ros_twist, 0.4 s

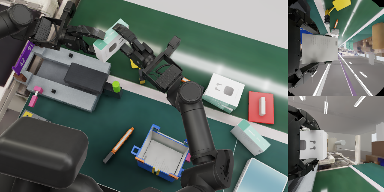R 550 68 259, 39 92 3, 2 3 -100, 98. L 502 60 257, 14 -99 -2, -1 -3 100, 108. Camera 51 -217 1200, 32 11 -94, 34 -94 0

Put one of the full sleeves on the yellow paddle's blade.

right_twist: {linear: {x: 0.000, y: 0.000, z: 0.000}, angular: {x: 0.00, y: 0.00, z: 0.00}}
right_gripper: {position: 0.093}
left_twist: {linear: {x: 0.003, y: -0.014, z: -0.001}, angular: {x: 0.00, y: 0.00, z: 0.00}}
left_gripper: {position: 0.108}
